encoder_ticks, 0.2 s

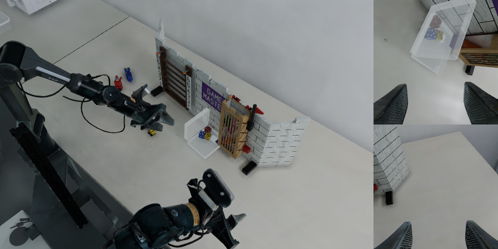R joints -11 32 -42 -3 52 4, 184 -356 293, 79 -21 -57, -27 -96 -1, 53. L joints -42 93 -47 -59 2 -19, 314 22 131, 55 -49 -68, 36 -60 72, 56. Camera -108 -512 1010, 43 43 -79, 70 -71 -1
1918,2408,1569,2013,2642,2089,53,1567,3107,1510,1379,2071,1831,56

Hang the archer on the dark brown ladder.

1918,2408,1569,2013,2642,2089,53,1424,3079,1598,1180,1790,2184,56
